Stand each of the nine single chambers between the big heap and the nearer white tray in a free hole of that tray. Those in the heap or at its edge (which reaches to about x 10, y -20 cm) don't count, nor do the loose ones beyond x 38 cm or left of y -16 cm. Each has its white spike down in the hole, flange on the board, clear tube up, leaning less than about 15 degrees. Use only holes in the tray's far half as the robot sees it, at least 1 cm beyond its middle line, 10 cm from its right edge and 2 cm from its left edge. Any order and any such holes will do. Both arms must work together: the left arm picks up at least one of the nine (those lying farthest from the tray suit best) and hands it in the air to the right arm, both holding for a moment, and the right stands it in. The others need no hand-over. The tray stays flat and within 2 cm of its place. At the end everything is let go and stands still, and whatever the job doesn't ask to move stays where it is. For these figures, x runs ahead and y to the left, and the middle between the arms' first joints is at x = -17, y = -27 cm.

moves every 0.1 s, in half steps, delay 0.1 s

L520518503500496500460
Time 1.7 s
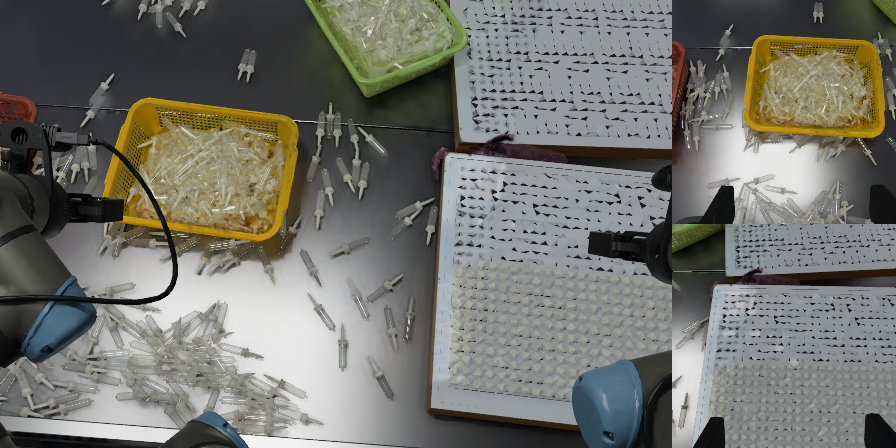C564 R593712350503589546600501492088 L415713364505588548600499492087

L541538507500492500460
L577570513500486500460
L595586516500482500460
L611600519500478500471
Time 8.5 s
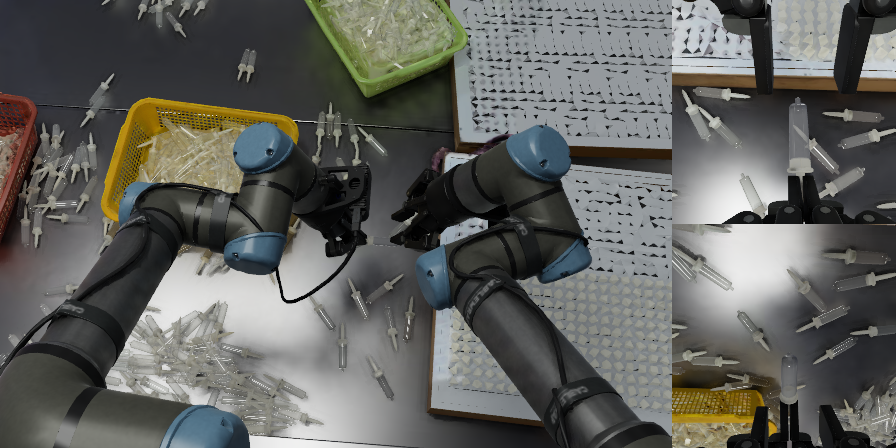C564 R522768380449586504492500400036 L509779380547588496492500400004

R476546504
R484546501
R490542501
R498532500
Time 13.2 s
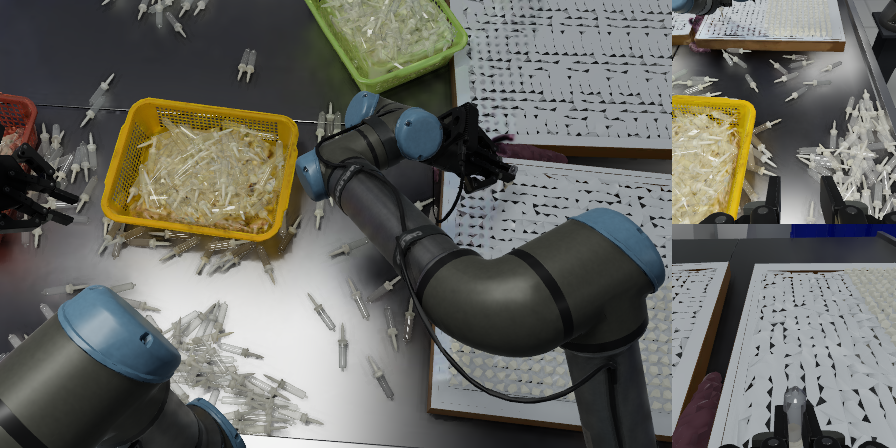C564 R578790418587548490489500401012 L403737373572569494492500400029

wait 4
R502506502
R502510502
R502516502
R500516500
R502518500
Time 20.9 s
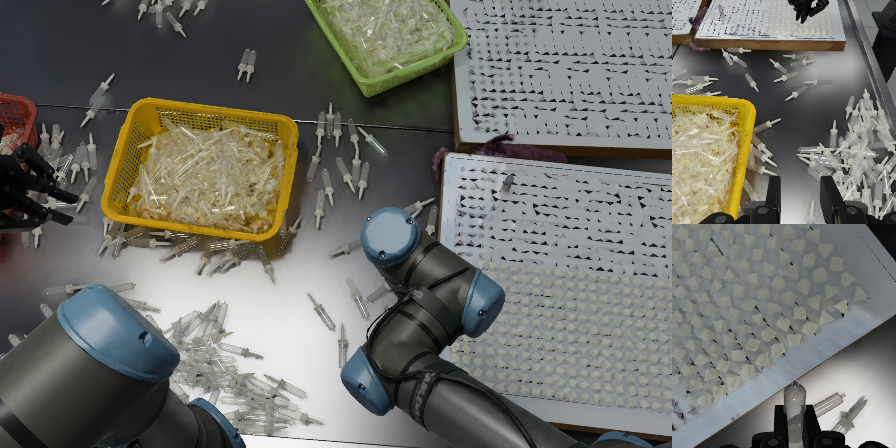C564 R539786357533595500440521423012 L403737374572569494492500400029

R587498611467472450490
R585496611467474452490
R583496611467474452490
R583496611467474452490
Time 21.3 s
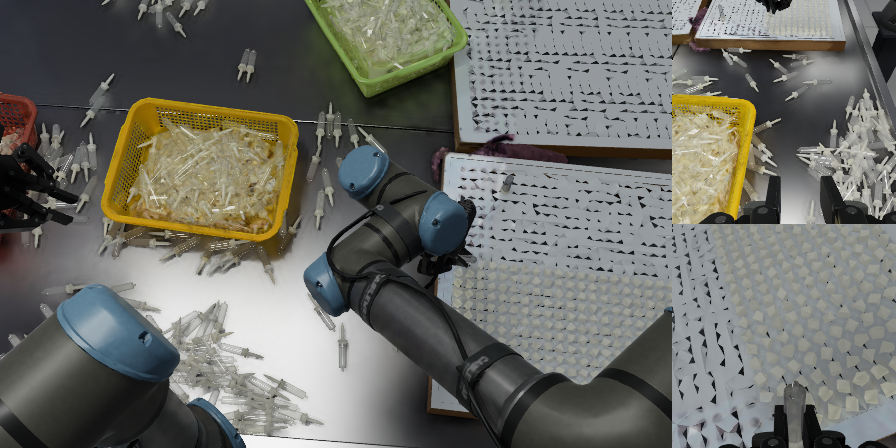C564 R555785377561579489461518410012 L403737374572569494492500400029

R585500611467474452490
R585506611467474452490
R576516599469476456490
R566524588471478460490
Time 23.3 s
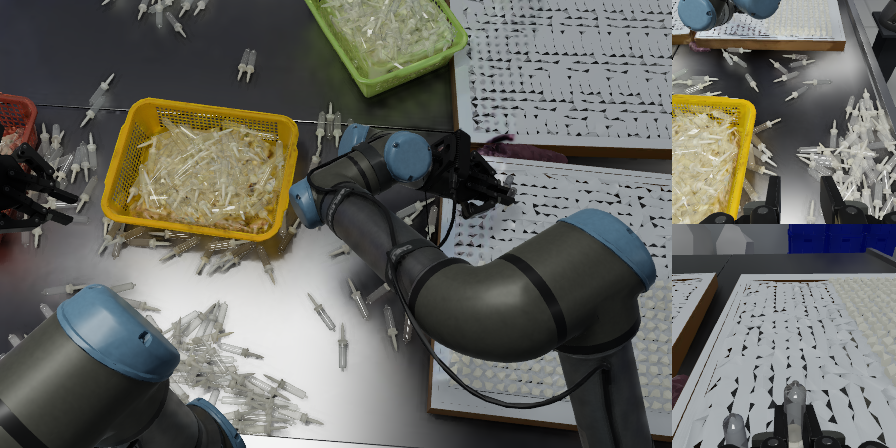C564 R578794408591540489489500401012 L403737374572569494492500400029

R500522498
R500522500
R500522498
R500522498
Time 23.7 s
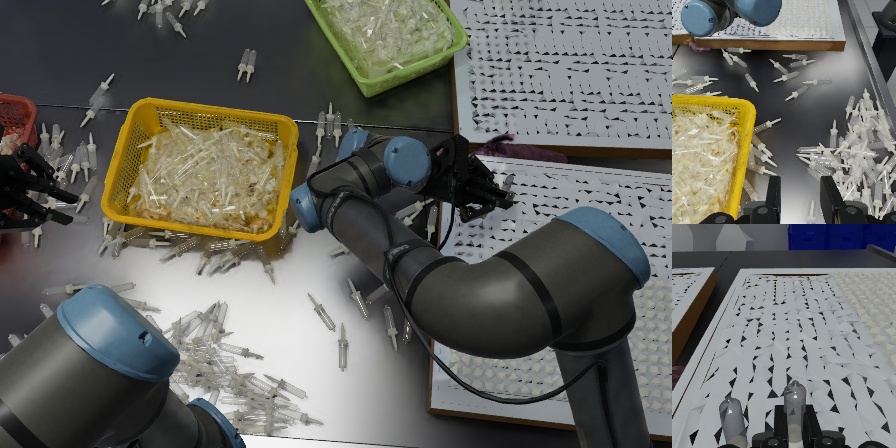C564 R578798408591540489489500401012 L403737374572569494492500400029

R500514498500500500515
R500508498500500500515
R500502500500500500515
R500502500500500500506
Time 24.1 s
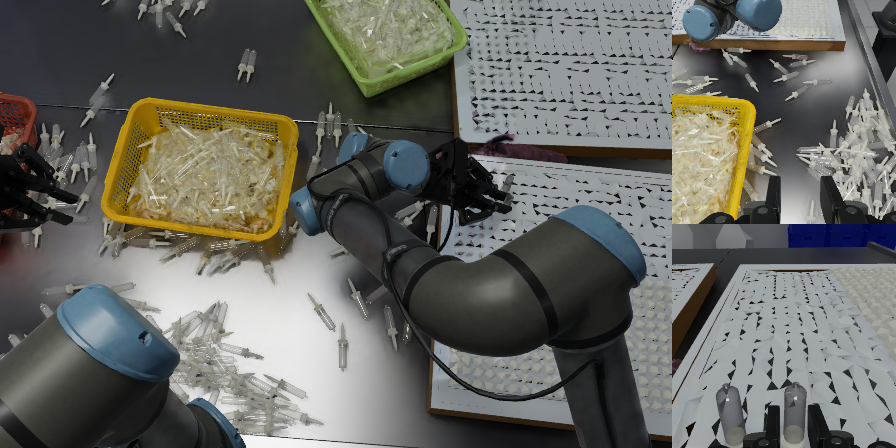C564 R578800408591540489489500401024 L403737374572569494492500400029

hold
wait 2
R480482499
R462462496
R427444481515512515500
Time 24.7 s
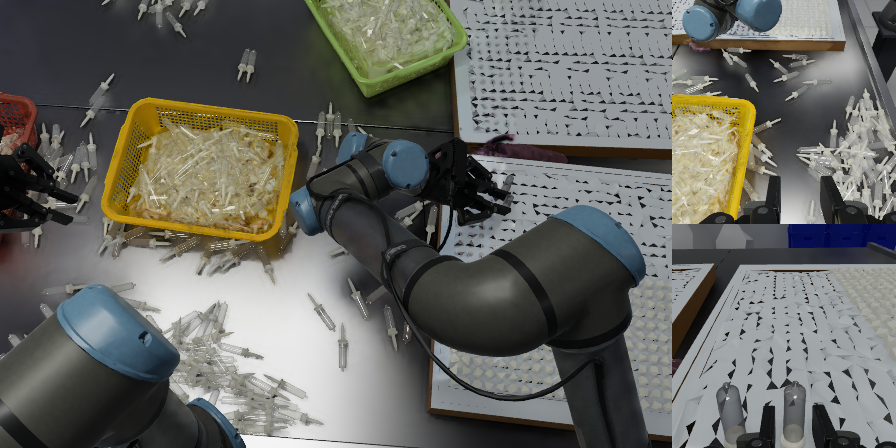C564 R577799408591540489489500401027 L403737374572569494492500400029

R410440466532524528500
R398452444545534539506
R402466434549536541506
R407484418549538543506
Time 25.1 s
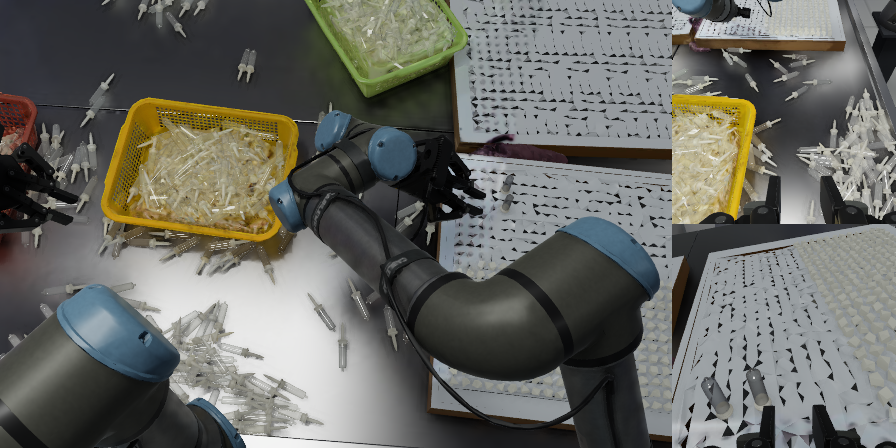C564 R561790401581557486473515405030 L403737374572569494492500400029

R408492414549540545500
R410498409549538545500
R412500413549538543500
R412500411549538543500
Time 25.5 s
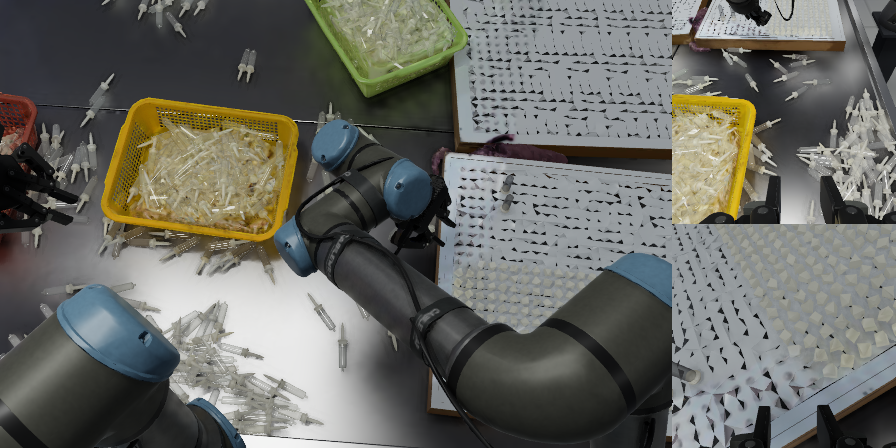C564 R545789386559580490445531423033 L403737374572569494492500400029

R412500411549538543500
R412498409549538543500
R412498411549538543500
R412500411549538545500
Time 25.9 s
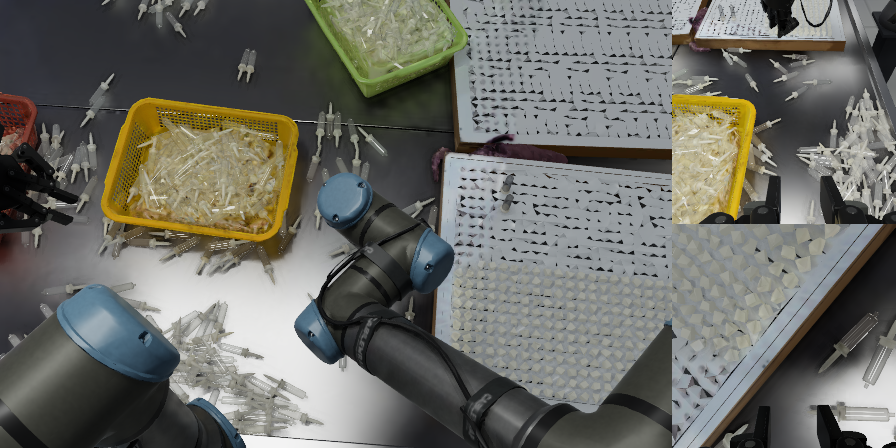C564 R529789370535594506420533449033 L403737374572569494492500400029

R412502411549538545500
R416510413549538543500
R416516415549538543500
R427528424545536539500
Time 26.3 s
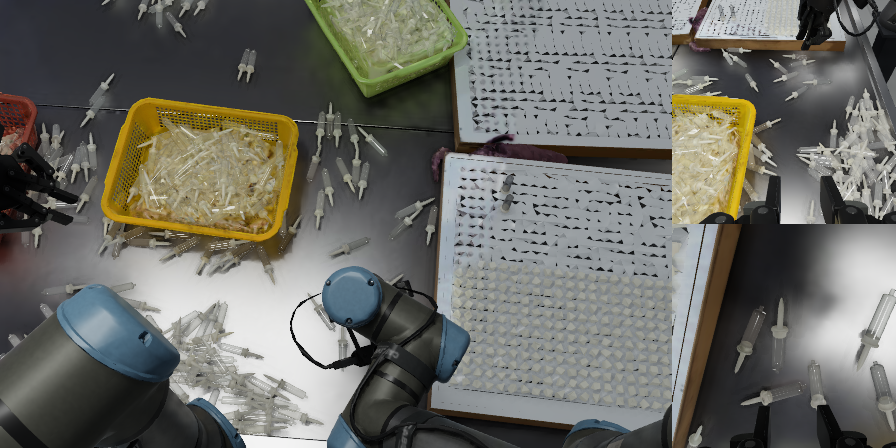C564 R513791354512594530404519479033 L403737374572569494492500400029

R436536434540532538500
R457536457526522524500
R470530470517512515500
R487516487506504506500
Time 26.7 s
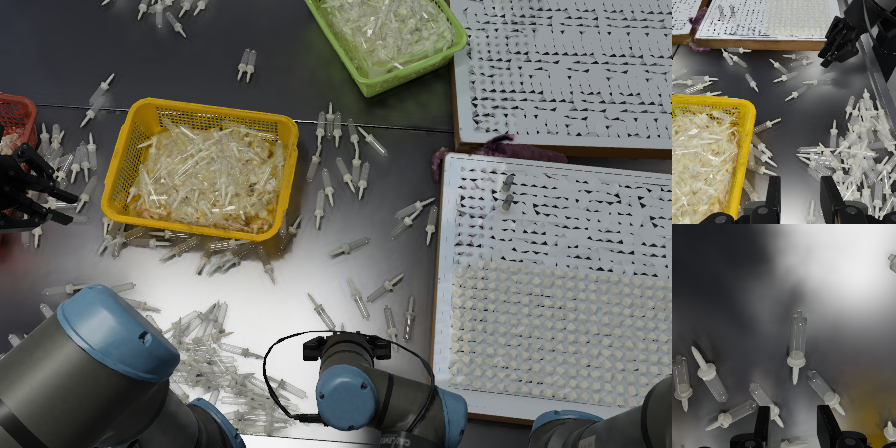C564 R502797344501587550400502499033 L403737374572569494492500400029

R496508492
hold
hold
hold
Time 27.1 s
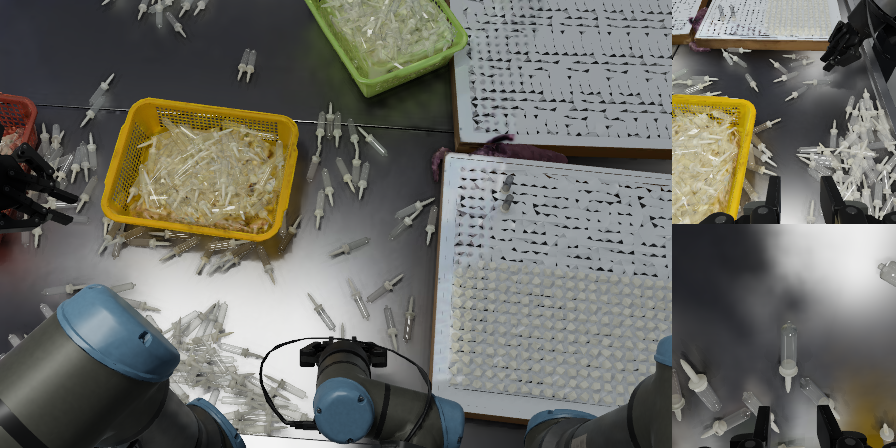C564 R501798342500586552400500501033 L403737374572569494492500400029

R500514500
R500528500
R502548500
R502558500
R502560500
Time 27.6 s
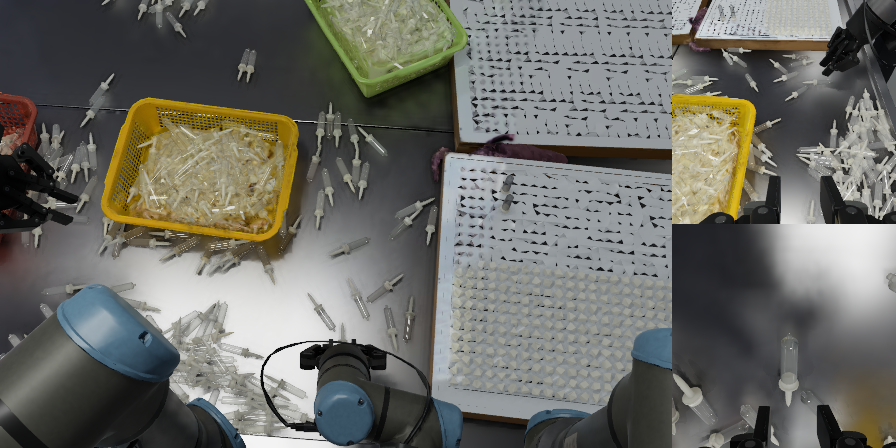C564 R501803342500586552400499501033 L403737374572569494492500400029

R502554500
R502540500
R502532500
R500518500500500498467
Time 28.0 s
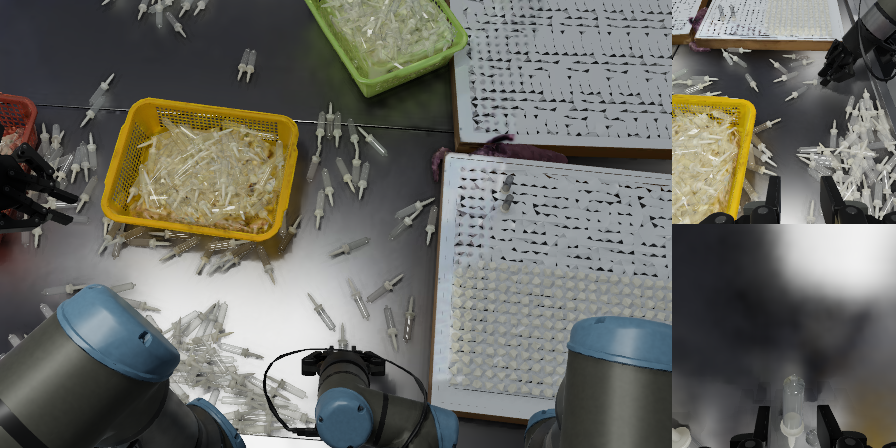C564 R501812342500586552400500500033 L403737374572569494492500400029

R502510500500500498467
R500502500500500500468
R500500500500500500485
R500500500500500500488
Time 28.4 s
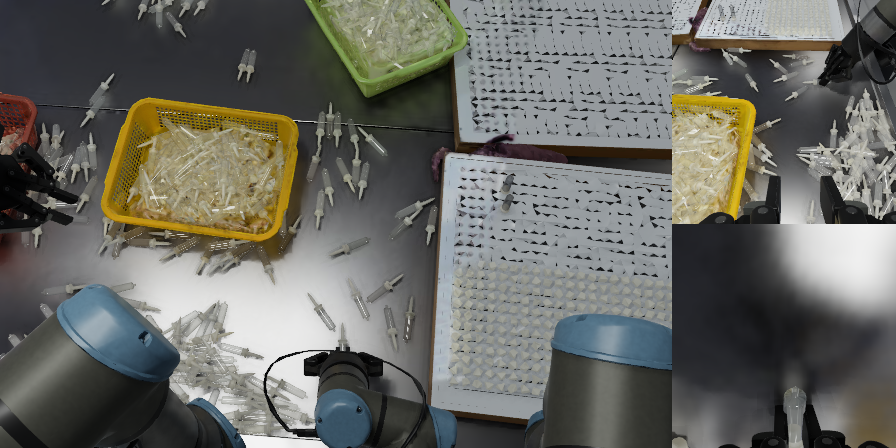C564 R501814342500586552400500500012 L403737374572569494492500400029

R500500500500500500488
R500500500500500500488
hold
hold
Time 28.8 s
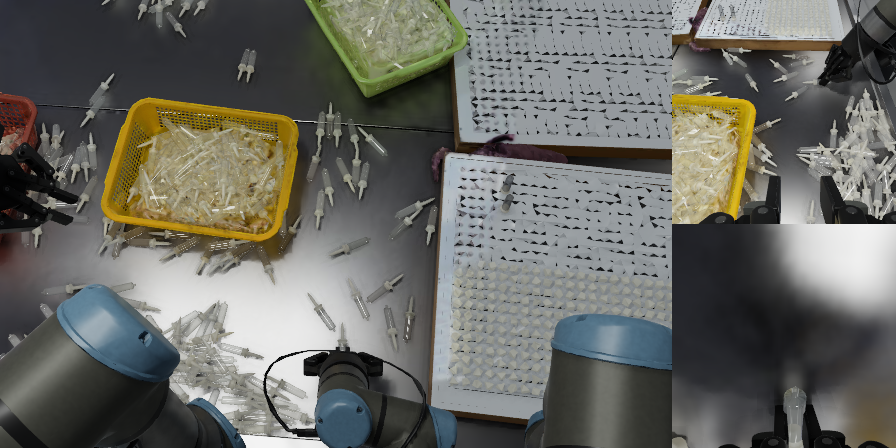C564 R502814342500586552400500501012 L403737374572569494492500400029

hold
hold
R500474500498498498490
R500448500494496496490
R504406506479484483490
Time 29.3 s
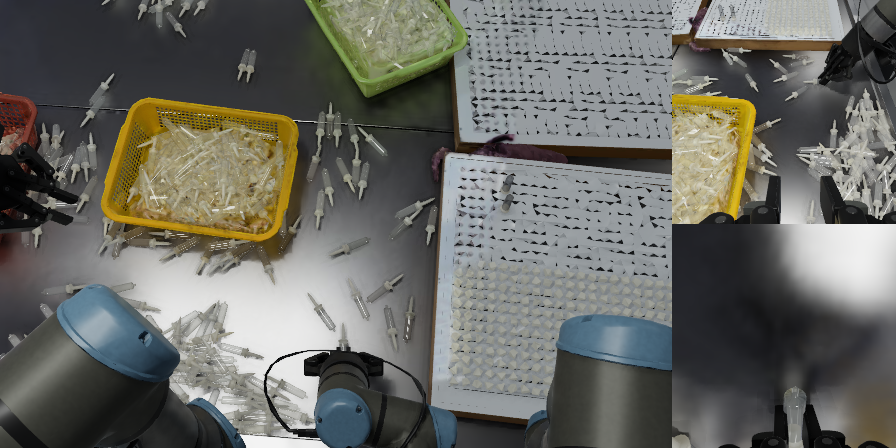C564 R502812342501586551400501500012 L403737374572569494492500400029

R513386509464472470490
R538382528455462461490
R559398540453460461490
R582432561455460461490
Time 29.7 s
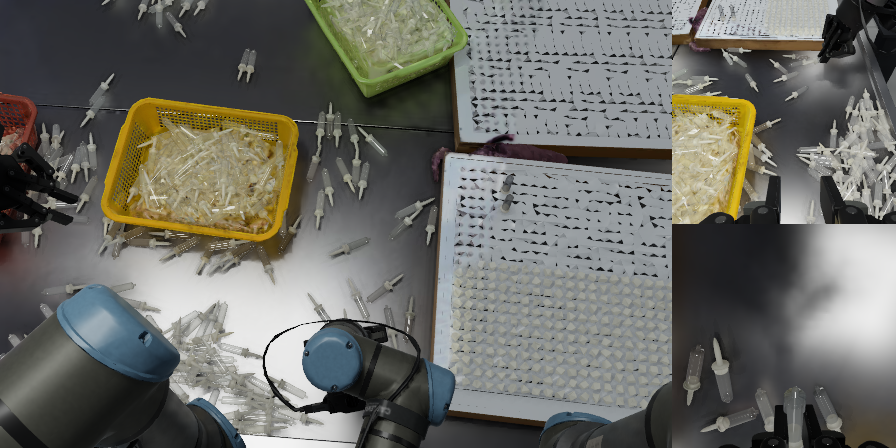C564 R506793345511594532404518480012 L403737374572569494492500400029

R591454570455462461490
R603484576455462459490
R605492580453460459490
R607500577453460459490
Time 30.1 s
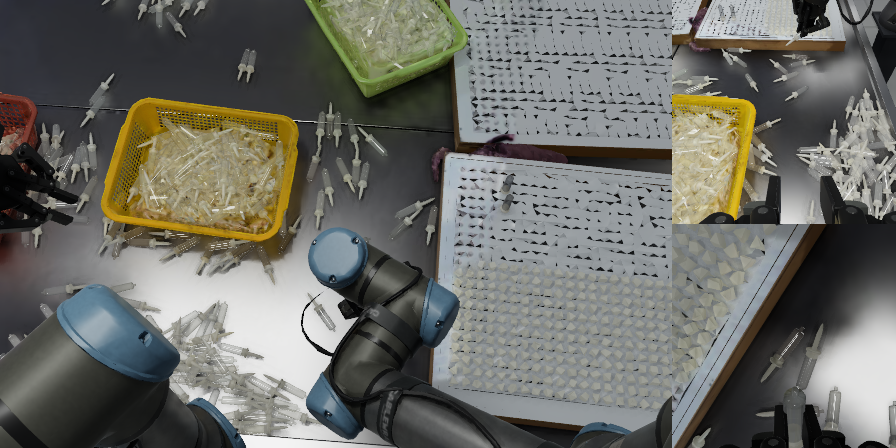C564 R523785358530595510418531451012 L403737374572569494492500400029

R605498580453460461490
R605498580453462459490
R605498582453462459490
R605500580455462459490
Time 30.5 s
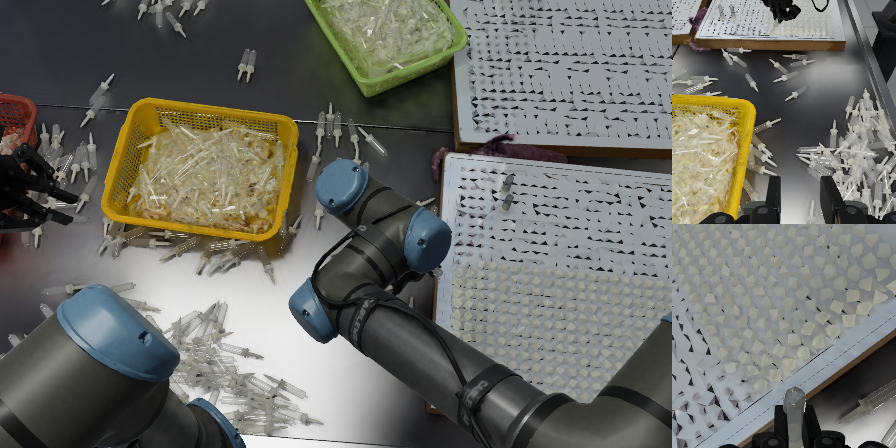C564 R542785372553585493442530424012 L403737374572569494492500400029

R607498579455460461490
R605502580455460461490
R605506582453462459490
R595514574458466463490
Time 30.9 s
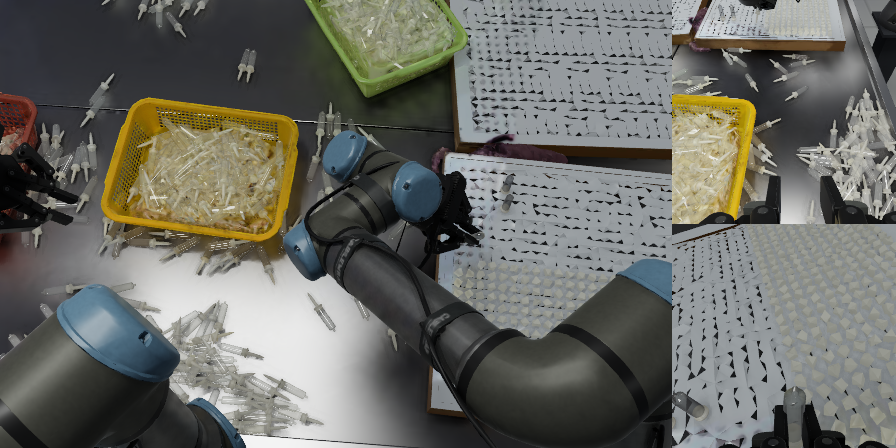C564 R561785386575565488470517406012 L403737374572569494492500400029

R584518567462468466490
R559520546477480479490
R542520533489490489490
R519512517
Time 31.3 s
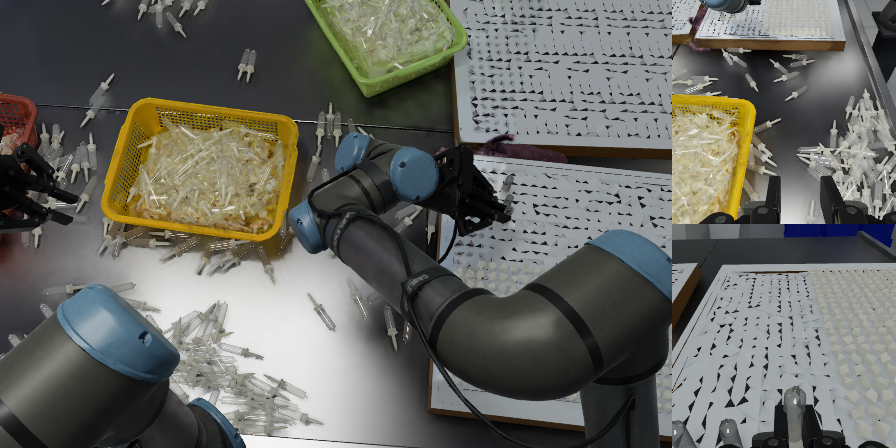C564 R574788397587548490488500401012 L403737374572569494492500400029

R508506507
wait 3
R502506500
R502512500
R500516500
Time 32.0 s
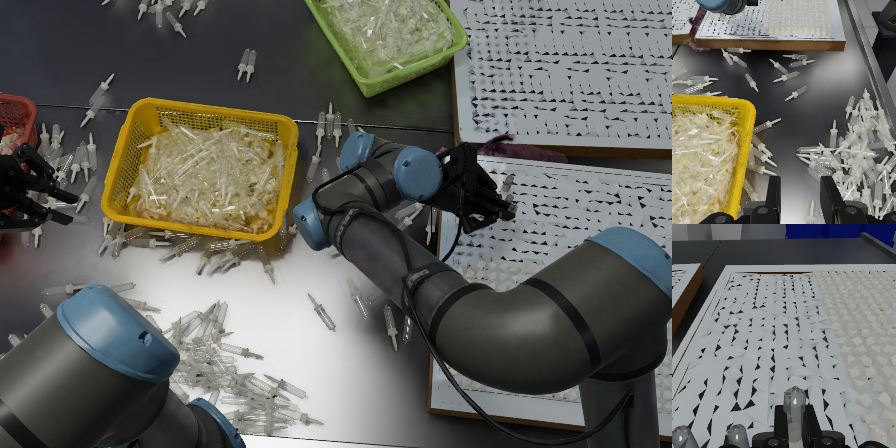C564 R576790398588547490489500401012 L403737374572569494492500400029

R500516500
R500516500
R500518500
R500520500
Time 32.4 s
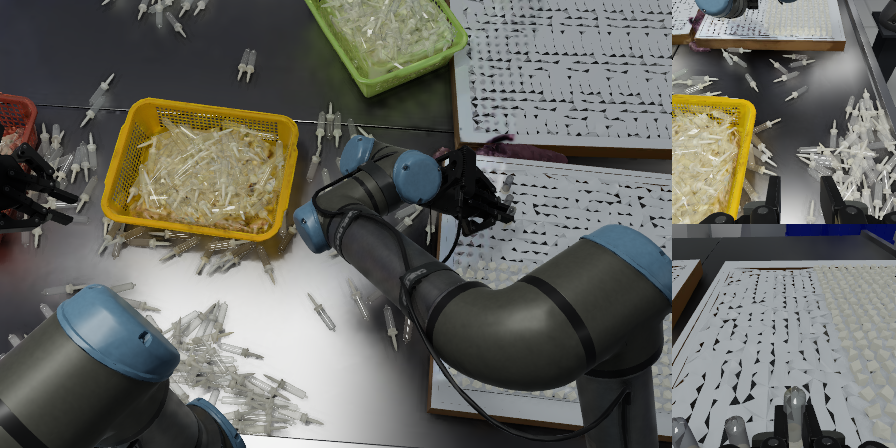C564 R576792398588547490489500401012 L403737374572569494492500400029

R500522500
R502522500
R500522500
R502522500
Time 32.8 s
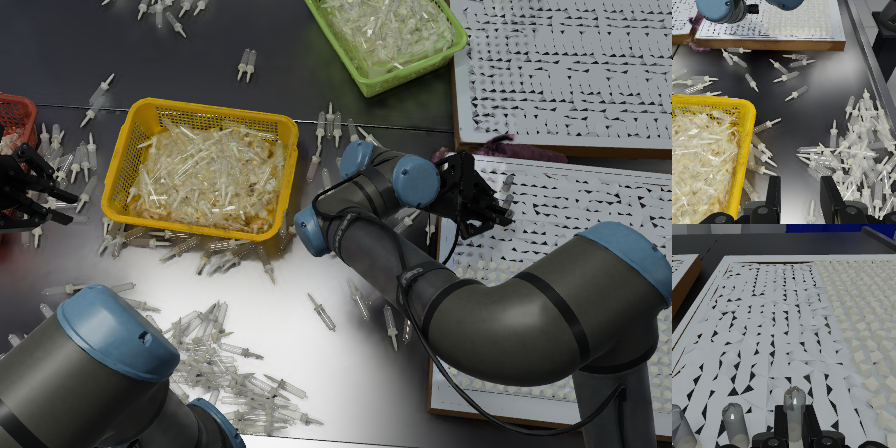C564 R576796398588547490489500401012 L403737374572569494492500400029

R500520500
R502514500500500500515
R500508500500500500515
R502504500500500500515
